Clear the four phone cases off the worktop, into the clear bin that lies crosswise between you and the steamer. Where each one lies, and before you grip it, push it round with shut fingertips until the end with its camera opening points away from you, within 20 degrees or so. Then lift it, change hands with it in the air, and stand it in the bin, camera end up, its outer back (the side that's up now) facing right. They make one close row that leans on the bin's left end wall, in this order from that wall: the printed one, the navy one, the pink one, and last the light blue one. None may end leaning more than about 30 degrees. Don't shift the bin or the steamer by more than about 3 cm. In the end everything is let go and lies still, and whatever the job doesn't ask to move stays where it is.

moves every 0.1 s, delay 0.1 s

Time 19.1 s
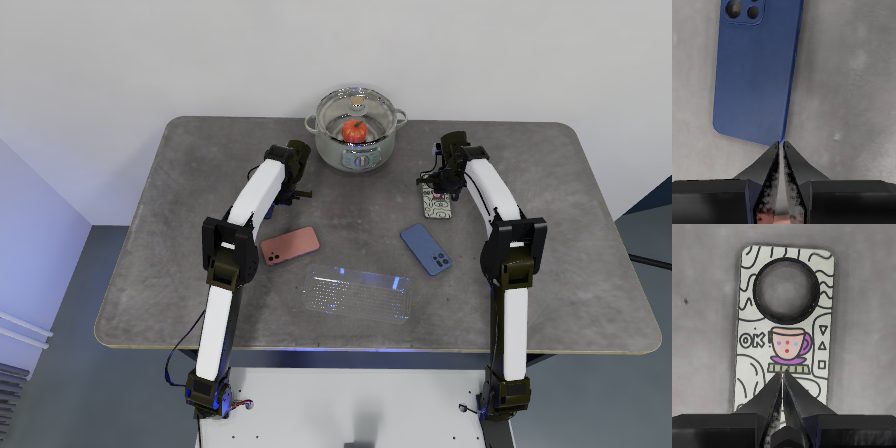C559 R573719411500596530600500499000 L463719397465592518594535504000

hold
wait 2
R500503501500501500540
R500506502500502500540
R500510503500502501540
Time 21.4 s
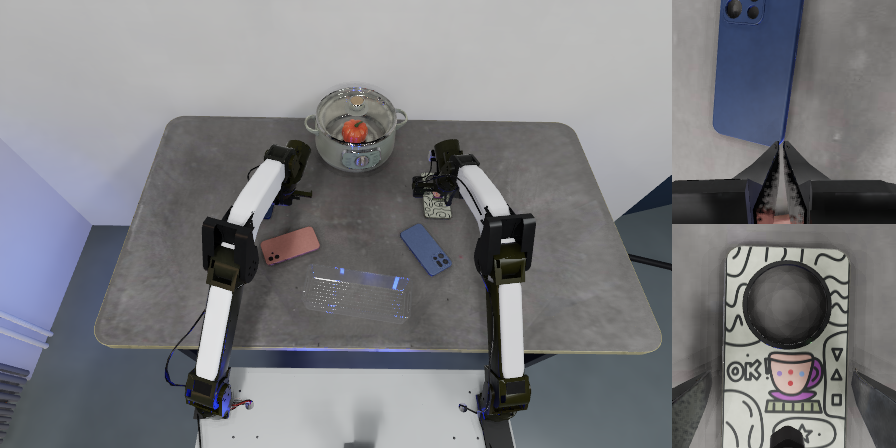C559 R573730415502595530600500496088 L463719397465592518594535504000

hold
hold
hold
R500501499499500500460 L504494497500505498540
R500501499499500500460 L509489493501511497540
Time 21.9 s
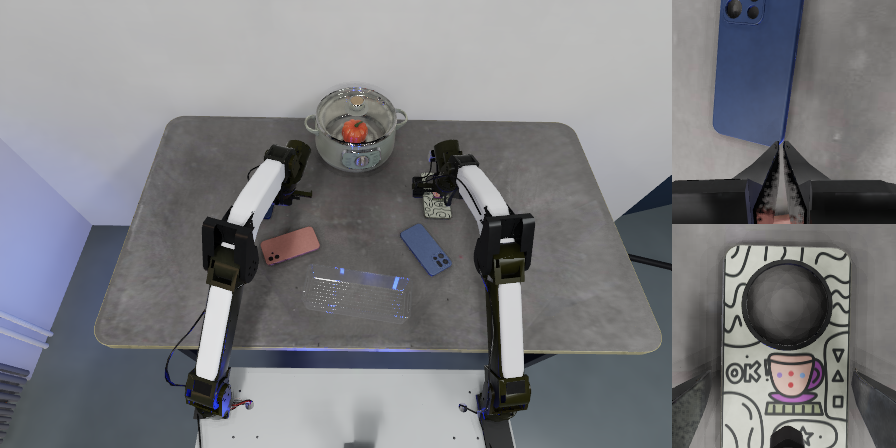C559 R573730415502595530600500496080 L463720396465592518594535503010

R500501499499500500460 L515481492503516495540
R500500499500500500460 L518476493504518493540
R498486497500498501460 L517479493503519493540
R495471495501497501490 L516481493503518493529
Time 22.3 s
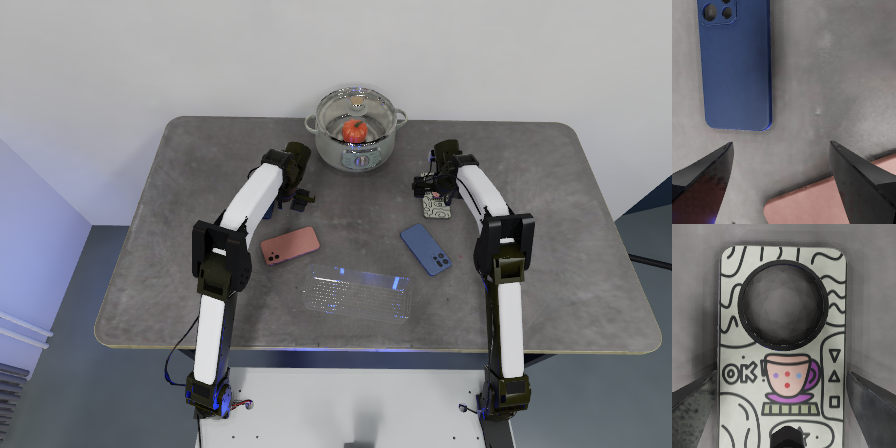C559 R573730415502596529600500496080 L467713391475593525594529485075

R495470496502497501490 L512486496503514495513
R487472493506491503490 L513484496503514495500
R477478485508485505490 L514483493503517494500
R479482491508487504490 L512485495503513495500
